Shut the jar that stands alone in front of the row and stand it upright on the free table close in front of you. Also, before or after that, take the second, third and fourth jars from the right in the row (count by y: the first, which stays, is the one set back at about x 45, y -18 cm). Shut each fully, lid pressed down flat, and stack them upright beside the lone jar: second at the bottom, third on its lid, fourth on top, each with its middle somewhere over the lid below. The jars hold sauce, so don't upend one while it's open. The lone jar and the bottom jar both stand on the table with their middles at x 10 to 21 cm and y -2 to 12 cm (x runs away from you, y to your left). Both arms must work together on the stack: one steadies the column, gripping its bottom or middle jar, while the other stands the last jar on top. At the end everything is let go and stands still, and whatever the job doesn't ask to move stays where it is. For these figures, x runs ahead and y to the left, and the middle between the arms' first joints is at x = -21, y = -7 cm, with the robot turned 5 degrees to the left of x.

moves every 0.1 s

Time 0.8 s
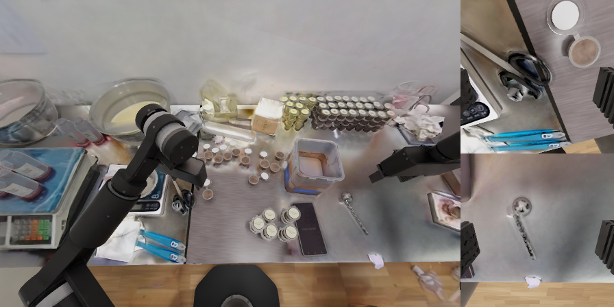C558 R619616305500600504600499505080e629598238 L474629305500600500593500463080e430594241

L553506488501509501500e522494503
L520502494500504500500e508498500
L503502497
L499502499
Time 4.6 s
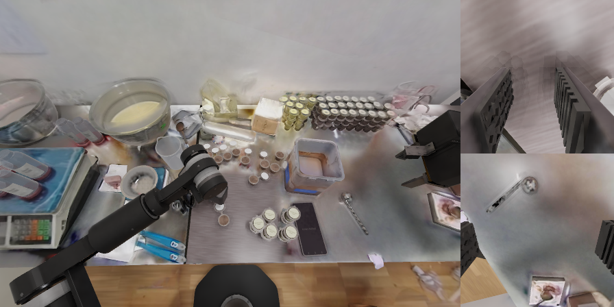C558 R619601305500600501528500596080e657579247 L484650301499600501589501455027e423594242

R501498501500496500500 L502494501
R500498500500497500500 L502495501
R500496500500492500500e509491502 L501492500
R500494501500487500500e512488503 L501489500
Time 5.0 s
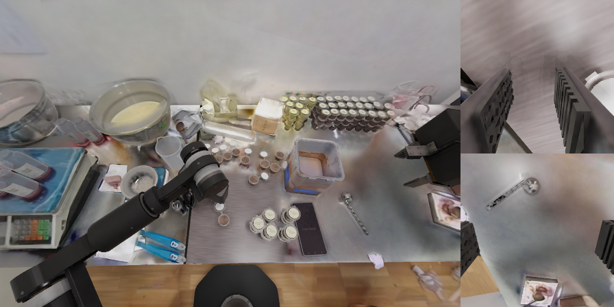C558 R619600305499600500518500598080e659577248 L484647301499600501589501455027e424594243

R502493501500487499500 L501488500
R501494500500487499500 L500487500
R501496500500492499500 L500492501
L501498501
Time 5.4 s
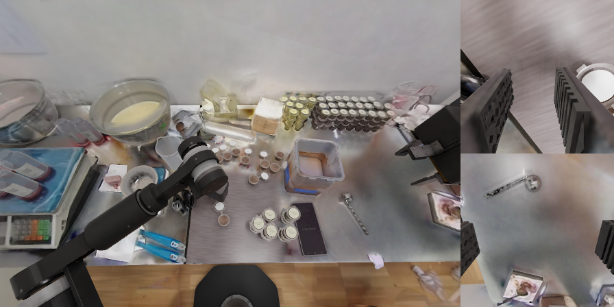C558 R619598305500600500503500600080e661574249 L484643301499600501589501455027e424593244

hold
hold
hold
L502500495501500499539
L504500489501501499539
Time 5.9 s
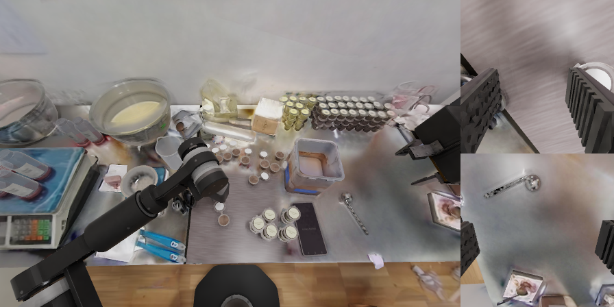C558 R619598305500600500503500600080e661574249 L485643300501600501589500455053e424593243

L506500487501501499524
L506499488502501499500
L506498488502501499500
L506498488502501499500
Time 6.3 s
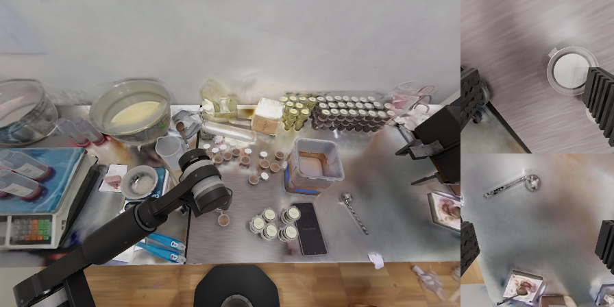C558 R619598305500600500503500600080e661574249 L488642295502600504589500454066e424596240

L506499488502502499500
L506500488
L506501488501501499500
L506500488502501498500
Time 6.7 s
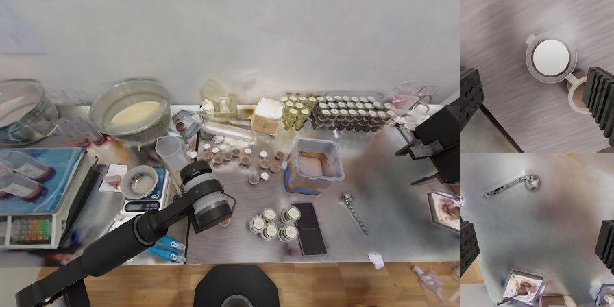C558 R619598305500600500503500600080e661574249 L491641290504600507588500452066e424598237

L506501487e504509485
L505501488501501499500e506509484
L505501491
L503501492501501499500
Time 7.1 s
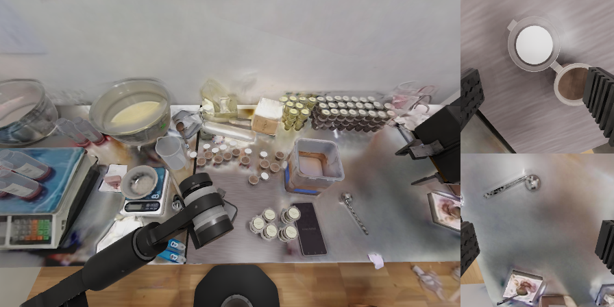C558 R619598305500600500503500600080e661574249 L492642287505599509587500451066e425601232

L504500492
L504500492501501500500
L503500493e506506489
L503501493501501499500e506506487
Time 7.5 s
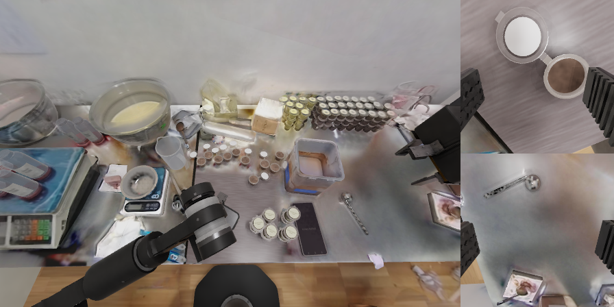C558 R619598305500600500503500600080e661574249 L493642284505599510587501450066e426603229

L505501492
L503500494
L503500495501500500500
L503500495
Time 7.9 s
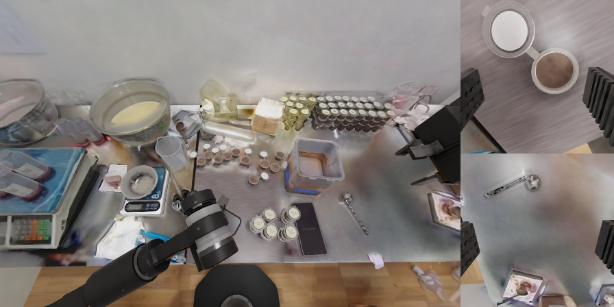C558 R619598305500600500503500600080e661574249 L495641282506599512587500450066e427604227

L502500495501501499500
L502500496e505504490
L502501496e507504489
L503501495
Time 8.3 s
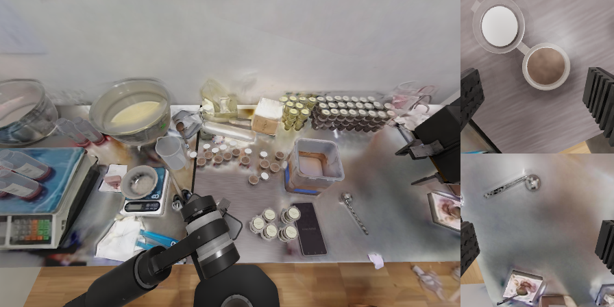C558 R619598305500600500503500600080e661574249 L496642280507599512586500449066e428605224

L502500497
L501500498
L501500498
L501500498
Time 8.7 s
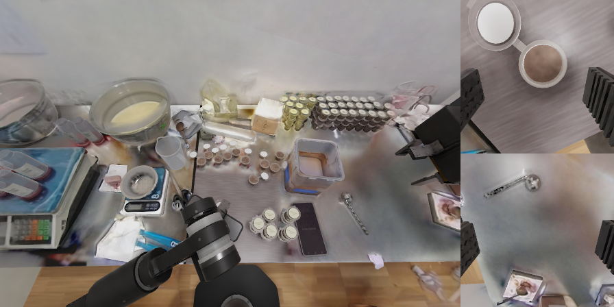C558 R619598305500600500503500600080e661574249 L496642280507599512586500449066e429605223

L501500498501501500500e504503492
L502500498e504503492
L503500496
L501500497
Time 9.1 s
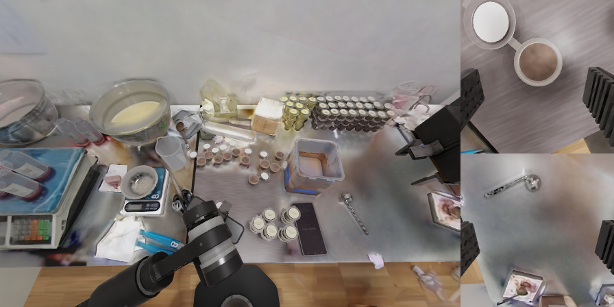C558 R619598305500600500503500600080e661574249 L497641279507599513586501449066e430606221

L501500497
L501500498501500499500
L501500498
L501500497
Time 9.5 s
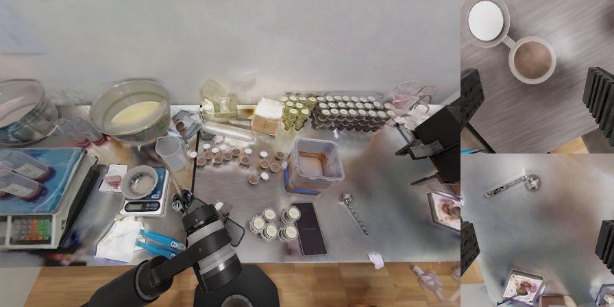C558 R619598305500600500503500600080e661574249 L498641278508599514586500449066e430607220

hold
Le504501496
Le504501496
hold
